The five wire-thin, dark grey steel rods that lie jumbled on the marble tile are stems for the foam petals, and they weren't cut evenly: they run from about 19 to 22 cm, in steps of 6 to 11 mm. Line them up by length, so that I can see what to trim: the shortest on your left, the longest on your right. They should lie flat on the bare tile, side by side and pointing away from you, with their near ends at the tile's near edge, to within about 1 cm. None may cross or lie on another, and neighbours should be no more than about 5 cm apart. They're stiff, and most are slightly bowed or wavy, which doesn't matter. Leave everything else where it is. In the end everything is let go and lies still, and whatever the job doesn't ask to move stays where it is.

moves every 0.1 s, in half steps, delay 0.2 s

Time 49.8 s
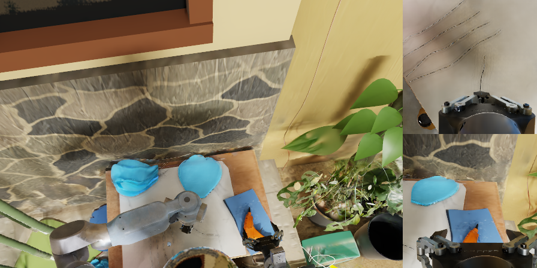C562 R546819330483558579598499522104e574743185 L485839328499600500538500593001e402749293

L498498502
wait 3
L484496499500514500500
L470494495500530500500
L453494492500534500500
L445494487498534500500
L439496487498536500500
L441496489500536500500
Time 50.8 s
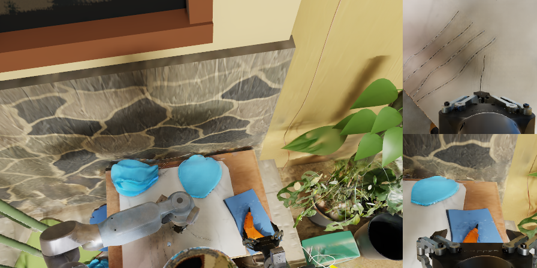C562 R546819330483558579598499522104e574743185 L477838327499600500558501581001e395745292

L441500487500534500500
L441500487500534500500
L439502487500534500500e455454484
L441504489500536500500e459454485
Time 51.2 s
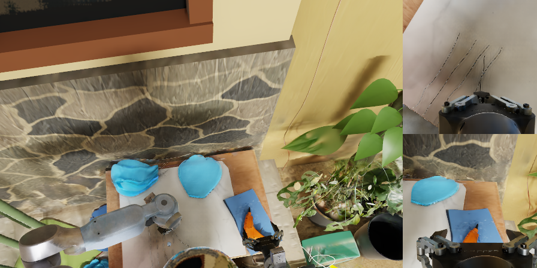C562 R546819330483558579598499522104e574743185 L464838324500600500577500563001e386737287

L439506487500536500500
L439506487500534500500
L439508487500534502500
L441510489500534502500
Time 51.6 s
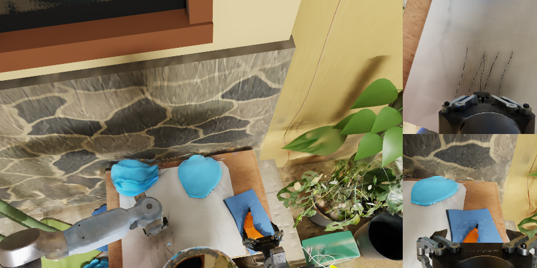C562 R546819330483558579598499522104e574743185 L452839322500600500591500541001e378729283

L465506491498520500500
L469508491498516500500
L470510493500520500500
L461512491500518502500
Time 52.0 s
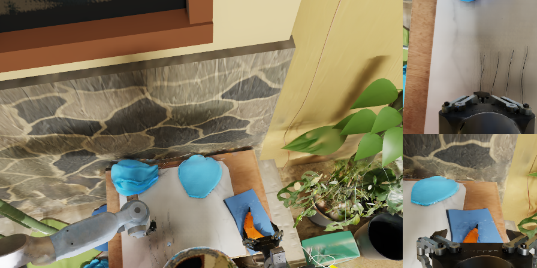C562 R546819330483558579598499522104e574743185 L444840321500600500597500523001e373725278

L475508492500512500500
L484512495
L490516497
L492518495
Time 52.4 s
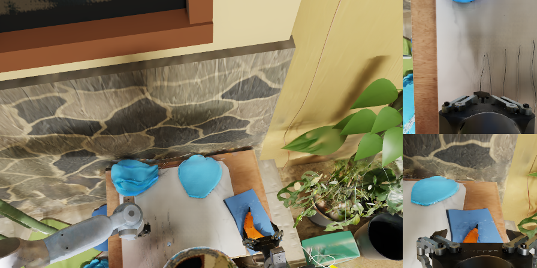C562 R546819330483558579598499522104e574743185 L438842320500600501599500514001e371723276

L492516495
L494516496
L494516496
L497514494
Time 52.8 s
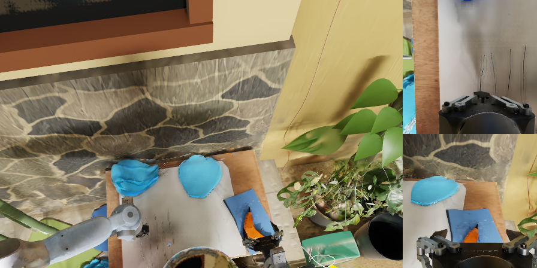C562 R546819330483558579598499522104e574743185 L437844320500600501599500515001e371723276

L500508496
L502504496
L502504496
L502502498
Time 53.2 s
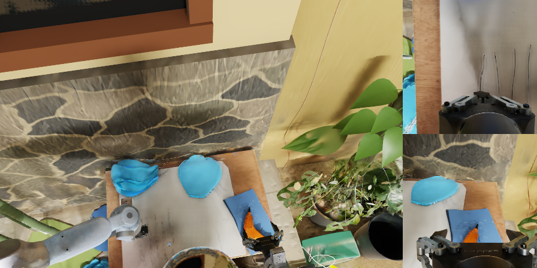C562 R546819330483558579598499522104e574743185 L436846319499600501599500515001e371723275

L502502498
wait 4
L502498498498500500524
L502496498498500500524
L504480498500500500520
L507464493502500500506
L518460481
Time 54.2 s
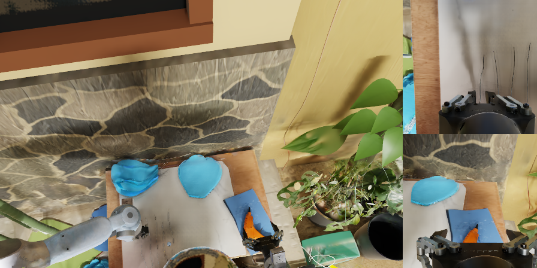C562 R546819330483558579598499522104e574743185 L436845318500600499599501514024e371723275

L526464472
L540458457
L547452446
L553448438
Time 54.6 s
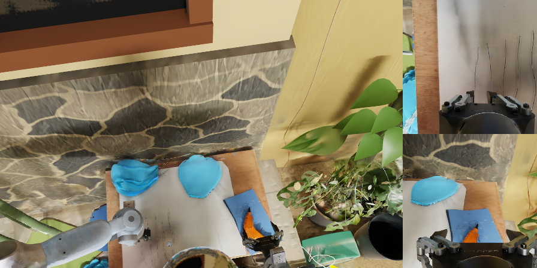C562 R546819330483558579598499522104e574743185 L440839314499600501599501514024e370722274

L553448438
L551448438
L553450438
L538470459
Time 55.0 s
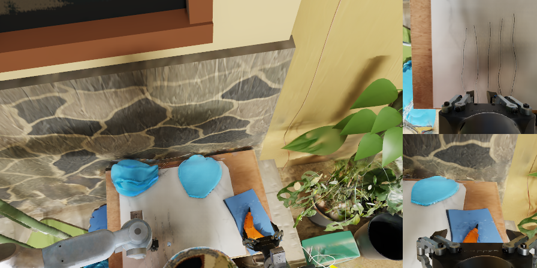C562 R546819330483558579598499522104e574743185 L449829303499600501599501515024e370722274

L515488483
hold
hold
hold
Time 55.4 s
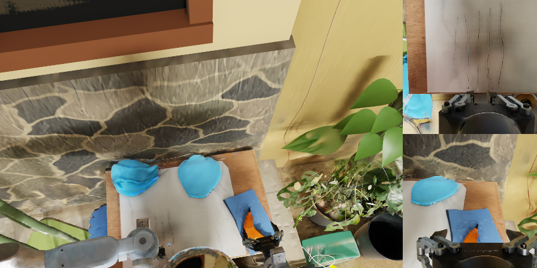C562 R546819330483558579598499522104e574743185 L455824296500600501599500514024e370723274

hold
hold
hold
hold
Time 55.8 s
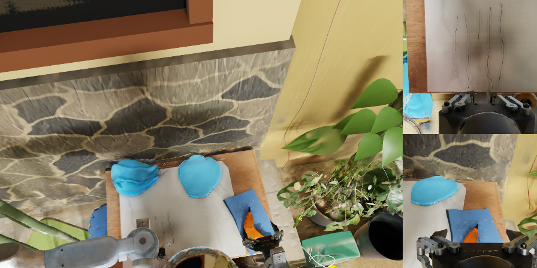C562 R546819330483558579598499522104e574743185 L455824296500600501599500514024e370723274

hold
hold
hold
hold
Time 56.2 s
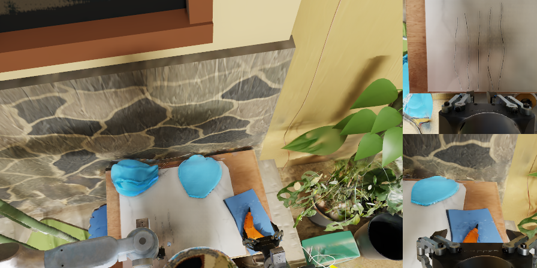C562 R546819330483558579598499522104e574743185 L455824296500600501599500514024e370723274

hold
hold
hold
hold
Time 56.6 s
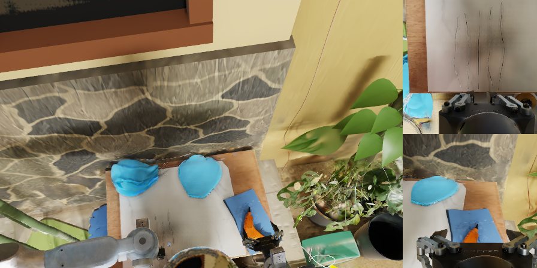C562 R546819330483558579598499522104e574743185 L455824296500600501599500514024e370723274

done
